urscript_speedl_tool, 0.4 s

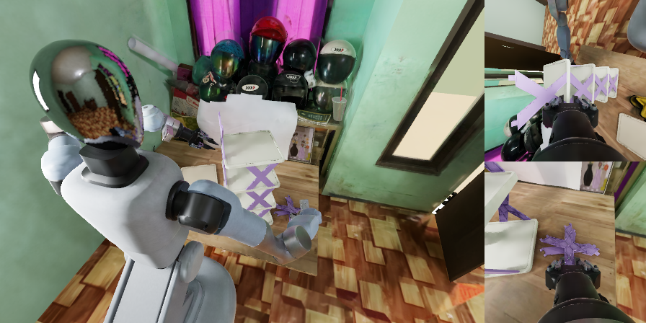R 320 1104 757, -4 81 59, 100 1 6, 31. L -126 589 781, 79 59 16, -58 81 -12, 28. Camera 1134, 0 66 75, 100 0 0

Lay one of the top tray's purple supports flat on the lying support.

speedl(in_tool([-0.001, 0.001, 0.001, 0.00, 0.00, 0.00]), a=5) # right
rq_move(255) # right
speedl(in_tool([0.000, 0.000, 0.000, 0.00, 0.00, 0.00]), a=5) # left
rq_move(186) # left
